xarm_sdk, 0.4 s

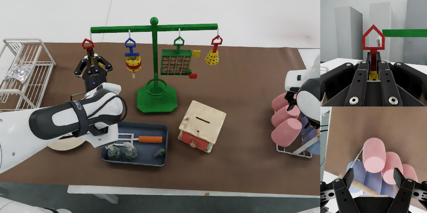R 353 -472 204, -4 -18 -98, 91 40 -11, 78. L 545 270 308, 94 28 21, 28 -96 1, 12. Camera -14 -2 856, 52 2 -85, 3 -100 0
right.set_servo_cartesian([353.1, -472.2, 203.9, -173.6, 8.6, 114.8])
right.set_gripper_position(762)
left.set_servo_cartesian([544.6, 270.3, 308.3, 3.3, -78.0, -166.7])
left.set_gripper_position(117)

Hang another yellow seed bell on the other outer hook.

right.set_servo_cartesian([353.2, -472.2, 203.9, -173.6, 8.6, 114.8])
left.set_servo_cartesian([569.6, 266.2, 299.0, 2.0, -77.7, -166.1])
left.set_gripper_position(2)
